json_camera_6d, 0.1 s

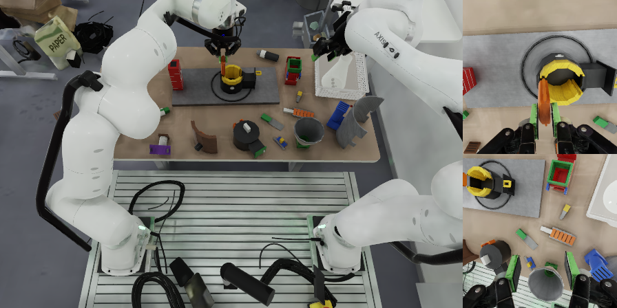R 304 -323 939, -30 19 94, 94 -10 32, 55. L -33 -372 1094, -2 43 90, 100 -3 4, 16. Camera 1009, 2 -42 -91
{"right": {"position": [0.304, -0.323, 0.939], "rotation": [-0.150, -0.978, 0.147, 0.942, -0.096, 0.320], "gripper": 0.055}, "left": {"position": [-0.033, -0.372, 1.094], "rotation": [-0.047, -0.905, 0.424, 0.999, -0.033, 0.039], "gripper": 0.016}}

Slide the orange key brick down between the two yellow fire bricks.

{"right": {"position": [0.304, -0.323, 0.939], "rotation": [-0.150, -0.978, 0.147, 0.942, -0.096, 0.320], "gripper": 0.055}, "left": {"position": [-0.034, -0.371, 1.099], "rotation": [-0.037, -0.905, 0.424, 0.999, -0.029, 0.026], "gripper": 0.000}}
